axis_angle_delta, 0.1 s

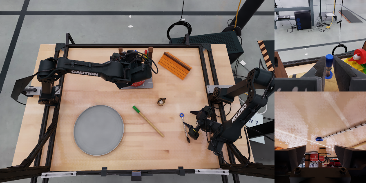R -112 -287 37, 47 60 -64, -78 62 0, 69. L 157 -3 242, 92 -21 -32, -23 -97 0, 10. Camera -304 6 933, 36 -2 -93, -2 -100 2

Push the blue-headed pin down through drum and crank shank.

right position: 0.0 0.0 0.0; rotation: 0.06 -0.96 0.29 0.1; gripper: 7.0
left position: 0.0 -0.1 -0.5; rotation: 0.92 0.09 -0.39 0.5; gripper: 0.0
